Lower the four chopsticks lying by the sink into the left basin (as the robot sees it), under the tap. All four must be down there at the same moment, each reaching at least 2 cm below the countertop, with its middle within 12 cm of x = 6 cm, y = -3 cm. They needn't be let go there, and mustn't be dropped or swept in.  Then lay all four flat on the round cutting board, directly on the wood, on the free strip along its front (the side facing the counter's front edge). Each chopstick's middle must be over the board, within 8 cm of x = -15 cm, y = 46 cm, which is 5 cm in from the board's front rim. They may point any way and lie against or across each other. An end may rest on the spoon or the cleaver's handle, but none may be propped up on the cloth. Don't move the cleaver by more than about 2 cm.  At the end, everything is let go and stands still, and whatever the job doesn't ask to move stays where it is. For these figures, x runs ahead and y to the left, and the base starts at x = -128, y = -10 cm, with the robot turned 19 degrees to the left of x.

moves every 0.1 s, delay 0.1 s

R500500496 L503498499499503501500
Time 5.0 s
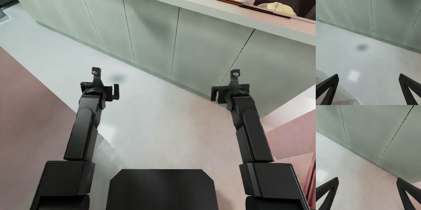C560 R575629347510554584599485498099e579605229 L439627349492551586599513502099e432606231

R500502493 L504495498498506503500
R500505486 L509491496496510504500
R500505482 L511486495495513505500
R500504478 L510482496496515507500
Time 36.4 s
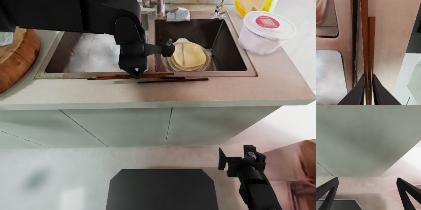C560 R573640283509554583599486499099e577588170 L485585325500600501507501400012e416506306

L541506493e540498516
L540508493e541497514
L528508497500501503490
L516511501
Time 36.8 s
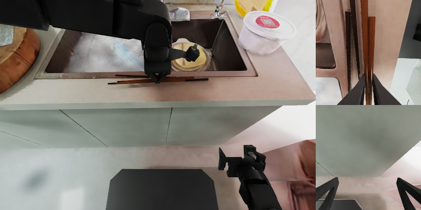C560 R573640283509554583599486499099e577588170 L500586322501600500506500400012e428506311

L509517502
L504516501
L502512499
L502507500e509497502
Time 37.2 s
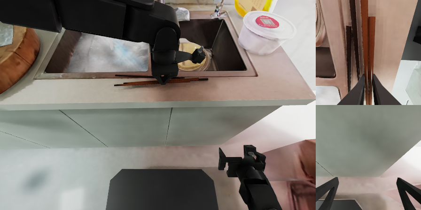C560 R573640283509554583599486499099e577588170 L503588323501600500507500400012e433507312

L502506501500501501540e508496502
L501505500500501502540
L502501502501499501540
L501501501500500500528
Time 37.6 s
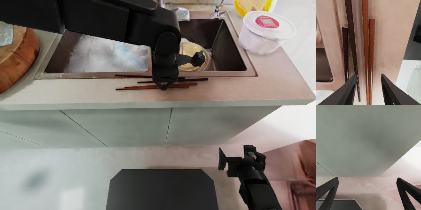C560 R573640283509554583599486499099e577588170 L504590322500600500507500400047e434507313

L501501499500501500514
L499500501500499500505
L500500500
hold
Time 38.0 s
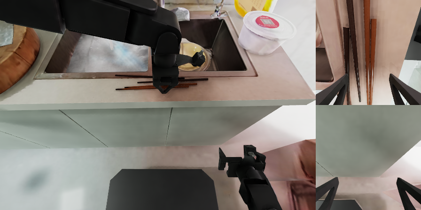C560 R573640283509554583599486499099e577588170 L504590323499600500506500400067e434507313

hold
L500500505500504500500
L499499510500506500500
L498499516501504500500
L498499513
L499503508
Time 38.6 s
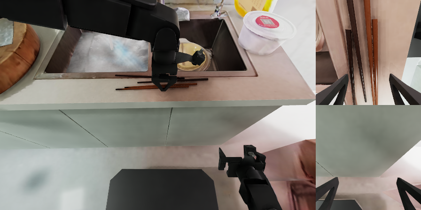C560 R573640283509554583599486499099e577588170 L503590325500600498500498400067e435506313

L500506502
L500509501
L499509501
L499510500
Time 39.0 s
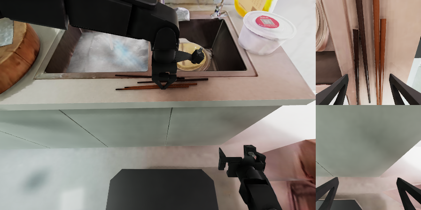C560 R573640283509554583599486499099e577588170 L504591327500600500500500400067e436507313

L499509499
L499506499
L500503500
L500503500
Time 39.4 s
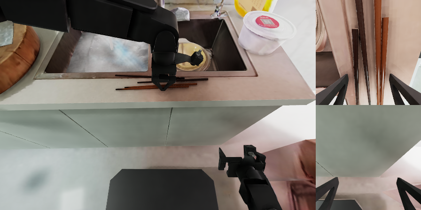C560 R573640283509554583599486499099e577588170 L503593327500600500500500400067e436508313

L500503500
L500502499
hold
hold
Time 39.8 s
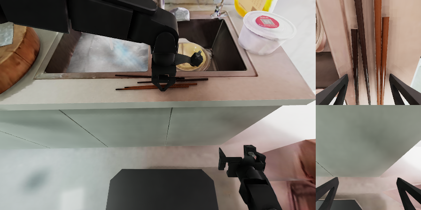C560 R573640283509554583599486499099e577588170 L503593327500600500500500400067e436508313

hold
L500500499500501500487
L500500499500501500487
L500500500500500500480
L500500500500500500488
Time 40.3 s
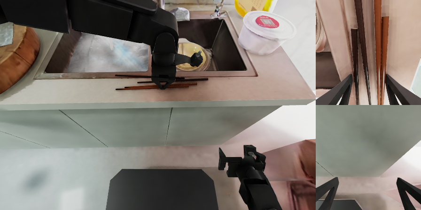C560 R573640283509554583599486499099e577588170 L503593327500600500499500400050e436508313

L499500499500500500487
L499500499500500500494
L499500500500500500491
L499500500500500500495
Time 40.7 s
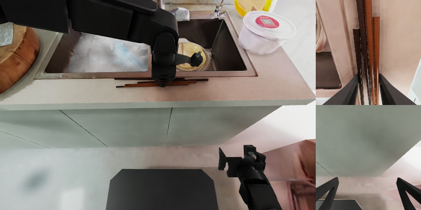C560 R573640283509554583599486499099e577588170 L503593327500600500499500400034e436508313

L499500500500500500492
L498500500500500500495
L498500500500500500491
L498500500500500500494
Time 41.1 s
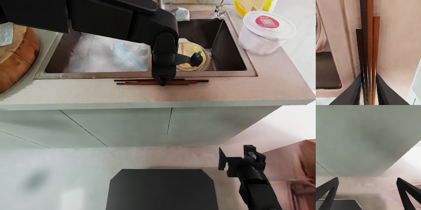C560 R573640283509554583599486499099e577588170 L503593327500600501499501400023e436508313

L499500500500500500478
L499500500500500500478
L499490500500500500477
L499481500
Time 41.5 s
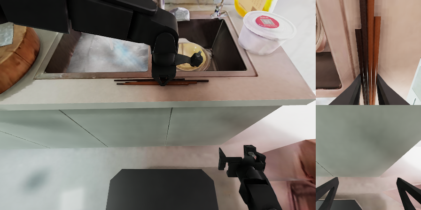C560 R573640283509554583599486499099e577588170 L503593327500600501499501400025e436508313

L501474499
L502470502
L501479503
L500490502
